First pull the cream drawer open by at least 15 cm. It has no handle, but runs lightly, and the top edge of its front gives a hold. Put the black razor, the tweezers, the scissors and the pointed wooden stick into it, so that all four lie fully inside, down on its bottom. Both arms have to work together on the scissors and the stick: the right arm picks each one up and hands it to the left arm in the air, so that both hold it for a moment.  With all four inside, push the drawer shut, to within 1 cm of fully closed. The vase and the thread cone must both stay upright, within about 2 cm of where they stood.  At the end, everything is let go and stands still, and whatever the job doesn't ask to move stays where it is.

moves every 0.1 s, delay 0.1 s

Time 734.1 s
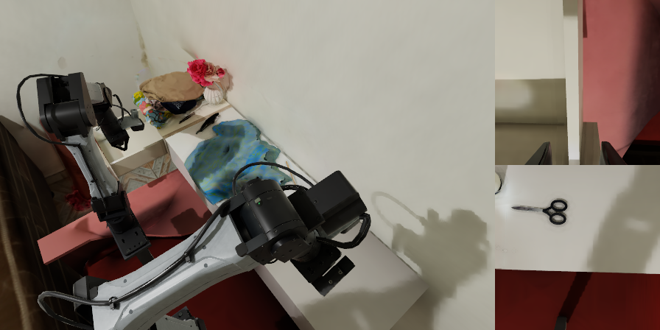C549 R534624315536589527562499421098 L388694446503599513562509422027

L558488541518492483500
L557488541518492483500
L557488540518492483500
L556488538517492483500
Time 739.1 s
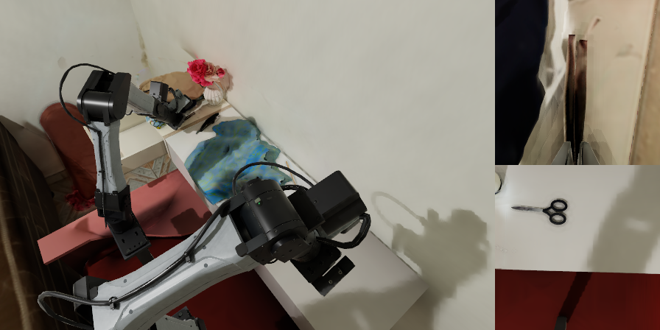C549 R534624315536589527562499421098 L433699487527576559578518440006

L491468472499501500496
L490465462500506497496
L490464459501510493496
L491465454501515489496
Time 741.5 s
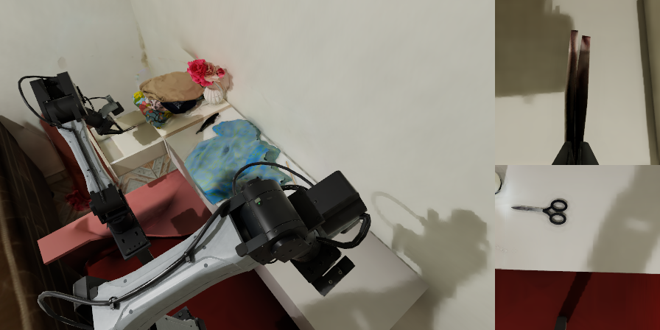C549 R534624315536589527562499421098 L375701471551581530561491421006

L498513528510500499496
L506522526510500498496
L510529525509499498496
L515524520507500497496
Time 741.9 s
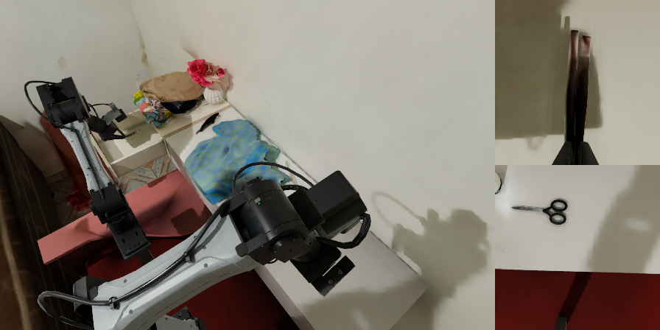C549 R534624315536589527562499421098 L372714477549581533561495421005

L517517513504500495496
L513508512505499496496
L509502514506499496496
L507496511505499497496
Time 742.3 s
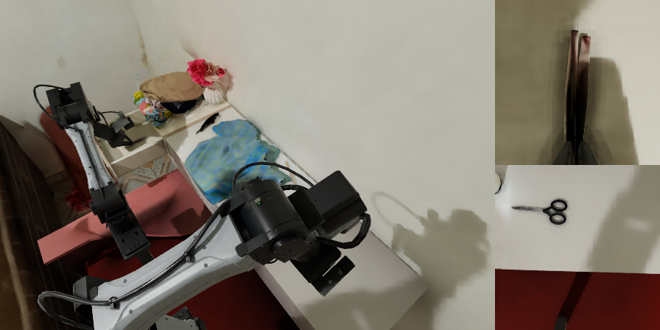C549 R534624315536589527562499421098 L376725479550580534561496421005

L507496508504500497496
L506496507503500498496
L505496506503500498496
L505496506503500499496
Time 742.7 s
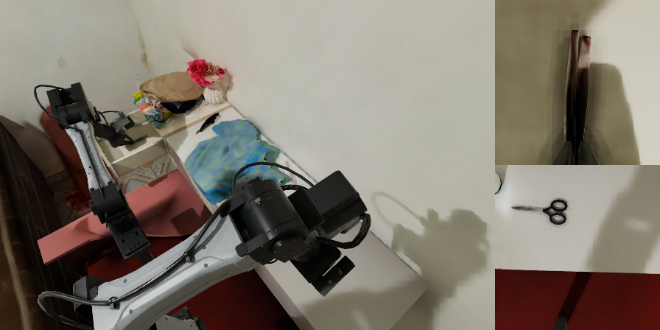C549 R534624315536589527562499421098 L376725480551578536562496421005

L505496506503501499496
L505496504
L503496502
L502496502
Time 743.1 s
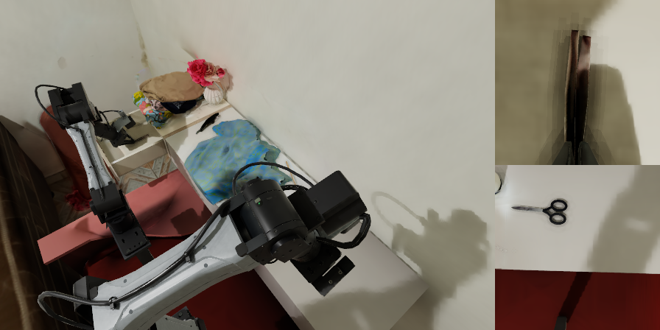C549 R534624315536589527562499421098 L377725481551578537561497421005

L501496502
L501496502
L501497501
L500497501
L500497501
L499497501
L499497501
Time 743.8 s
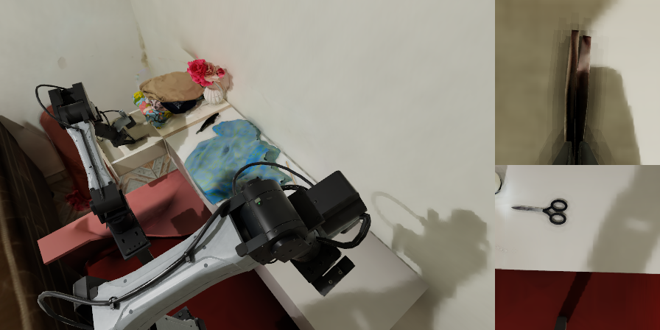C549 R534624315536589527562499421098 L378725481552577537561497421005

L499497501
L499497501
L499497501
L499497501501500500526
L499497501501499500526
L499497501501499500517
L498497501
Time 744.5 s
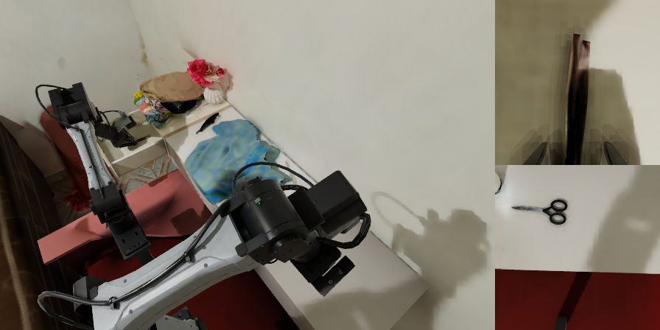C549 R534624315536589527562499421098 L378725481552577537561497421029

L498496502
L498496503
L496486506503500502500
L494477510505500503500
L490461507505500503500
L487446504505500503500
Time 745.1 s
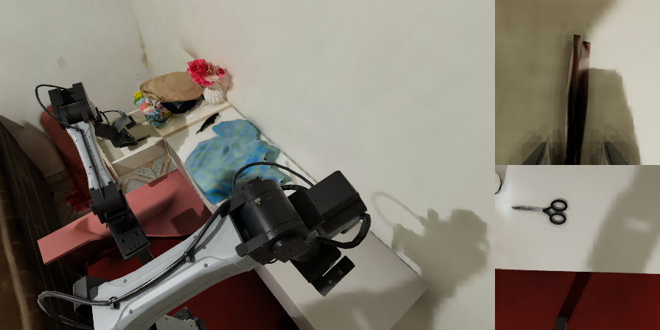C549 R534624315536589527562499421098 L378724481552577537561497421030

L485435497503500502500
L481432493503501502500
L480438492504500502500
L483445493505501503500
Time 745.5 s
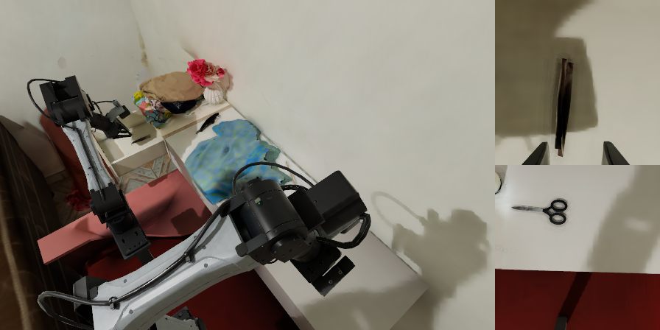C549 R534624315536589527562499421098 L377708478553577535561493421030

L497454489505501503500
L507460487505502503500
L521469478503501502500
L532478472
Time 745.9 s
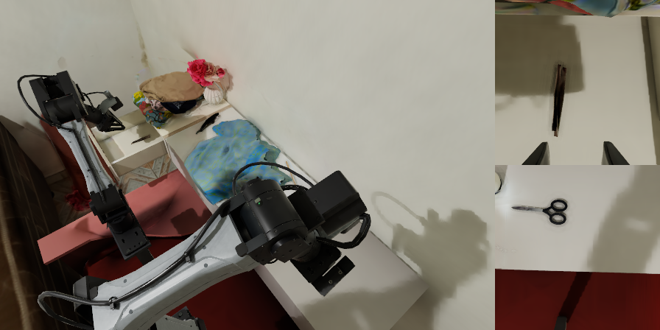C549 R534624315536589527562499421098 L377695473552577537562495422030

R504509504501508503485 L542484468
R507519507501515507485 L551485468
R513535513503527513492 L554486475499498502514
R517546515503537517500 L552487481498496502514
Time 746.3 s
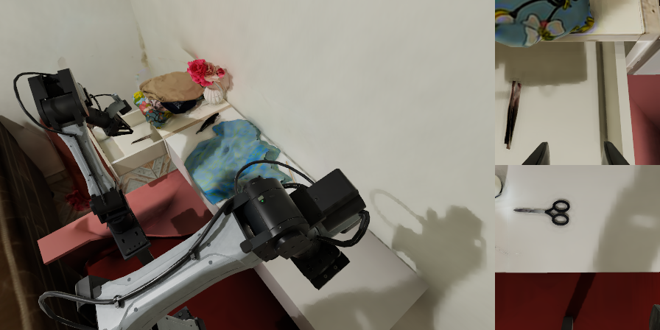C549 R535627318535590526557502418084 L391690462552576538561497421033

R519551516503544520500 L549491490496493503507
R519551515503548520500 L546495495494491503500
R519550515504549519500 L546497502493488504500
R518550516504550518500 L547498507492486504500
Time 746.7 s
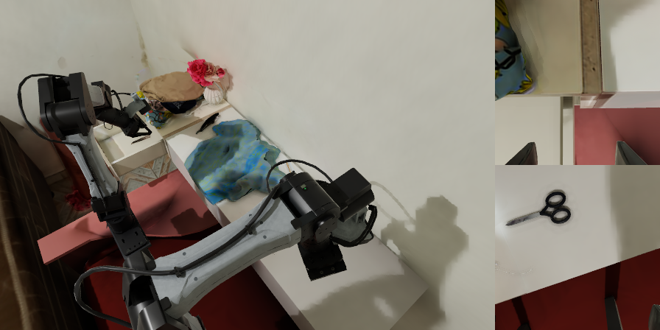C549 R541643324523596516520511403084 L410686460550578538562499421043

R517550517503550519500 L551498511492483505500
R517551518503549519500 L553499514492481506500
R518549520504549519500 L554499515492480507500
R519545523505549517500 L552496520494479508500
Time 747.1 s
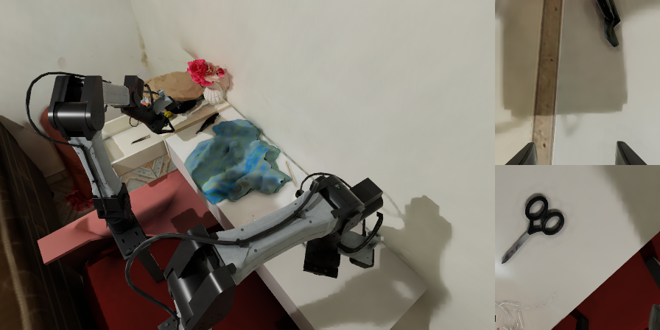C549 R546661329507599507471509405084 L431687462544582536568496426043

R520539523506548515500 L543494526496480507500
R520537523506546515500 L536498525497481507500
R516529519505539513500 L523501519497483507500
R515523515505533510500 L516501515498486506500
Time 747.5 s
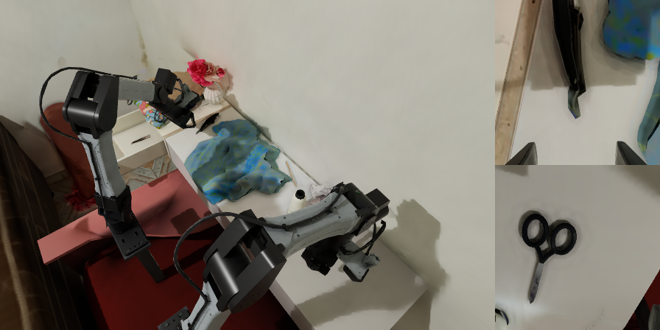C549 R550676336492599508433501426084 L448685467536586537576496435043

R512510509504522505500 L506500513499490505500
R510502505503514502500 L499501511500493504500
R509498503502508500500 L496501509500495504500
R508499502502505500500 L497501508501497504500
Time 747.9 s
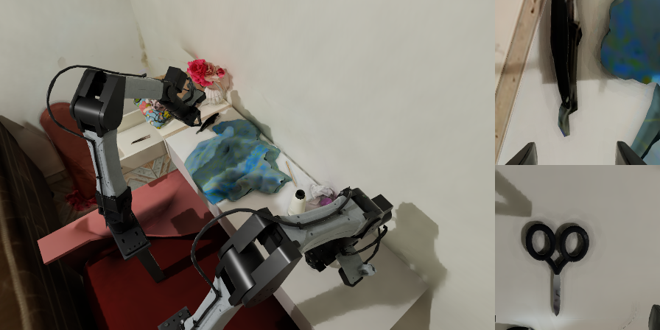C549 R551680339488599512420497441084 L452685469531587538581496442043

R507500501501504500500 L498501508501497504500
R507500500501503500500 L498501508501498504500
R506500499 L499501506501499503500
R504500500 L499500504
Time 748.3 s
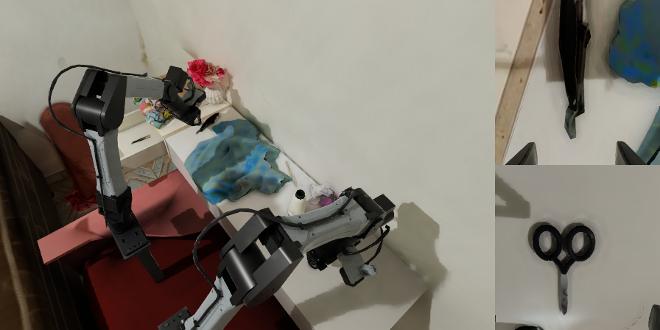C549 R553680339488598513418498443084 L451685470529588538582498443043

hold
hold
hold
hold
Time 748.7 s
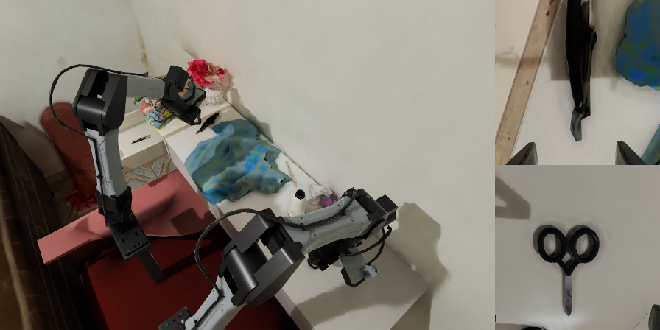C549 R553680339489598513417498444084 L451685471527588539583499444043

hold
R499513503 L504509504
R499526506 L507516508
R495541508 L512527513500502500500
R488551506497500504500 L514532517
R485546505497500504500 L512529515
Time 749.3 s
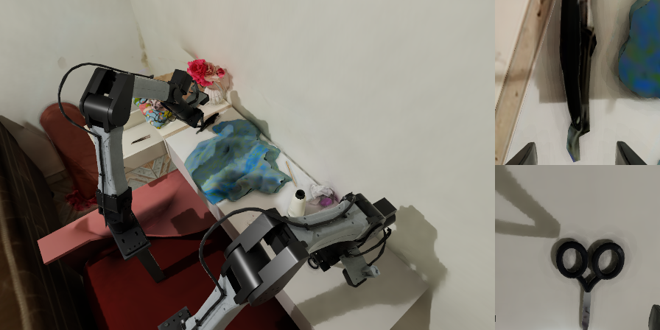C549 R557687341492598516417502445084 L453692474527589538582499443043

R484536503498500504500 L508524510
R486526500498500503500 L504516506
R487522499498499503500 L502513505
R487517499498499503500 L501508503
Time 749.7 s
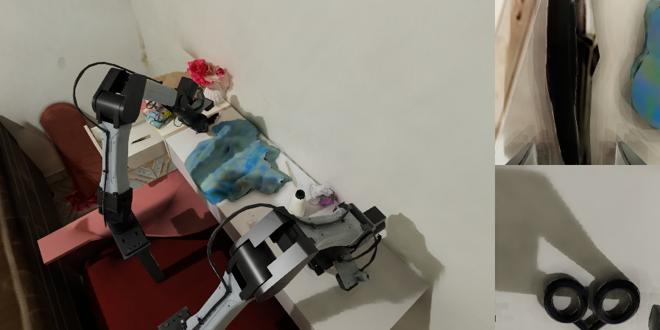C549 R555697342492598515416501446084 L456700477527588538581499442043

R487512499498499503500 L500507499
R488508499498499503500 L499507498
R489507500499498502500 L499507498
R489507500499498502500 L499507498
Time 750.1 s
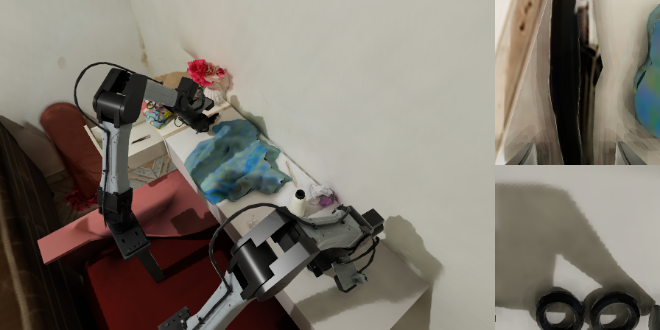C549 R555699342491598515416500446084 L456700478528588539581500442043

R489507500498498502500 L499507498
R491505500 L499507497
R491505500 L498507496
R490505500 L498507496
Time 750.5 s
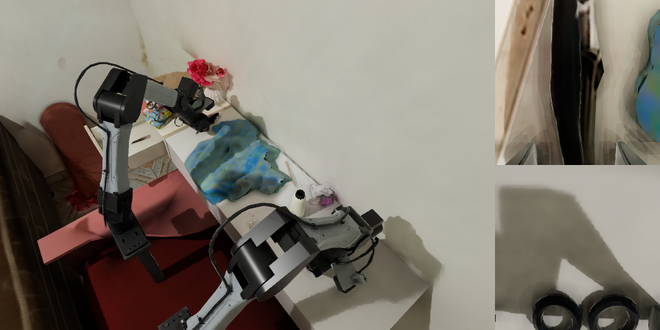C549 R555700342491598515416500446083 L456700478528587540582500442043

R490505501 L498507495
R490505501 L498507495
R490505501 L498507495
R490505500 L498507495
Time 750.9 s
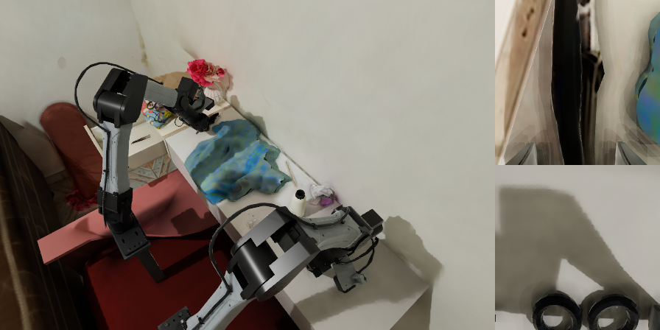C549 R555700342491599515416500446083 L456700478528587540582500442043

R490505501 L498506495
R490505501499498502500 L498506495
R490505501 L498506495
R491505500 L498506495
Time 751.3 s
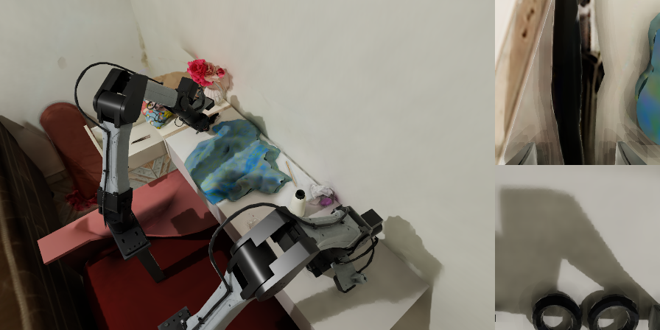C549 R555700342491599514416500446083 L456700478528587540582500442043

R491505500499499503500 L498506495
R491505500499499503500 L498506495
R491505500499498502460 L498506495498501501460
R492505500499499502460 L498506495498501501460
R493505499499499502460 L498506494497501501480
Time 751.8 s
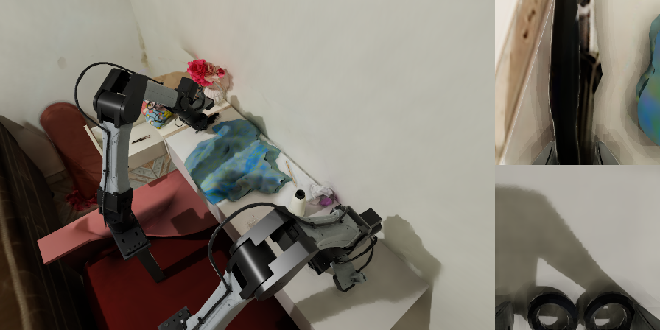C549 R554700343491599515416501445057 L456700479528587541582500442022

R496505497499500502460 L498506494497501501480
R496505497499500502460 L498506495497501501480
R496505497499500502460 L498506495
R495490495 L494502490
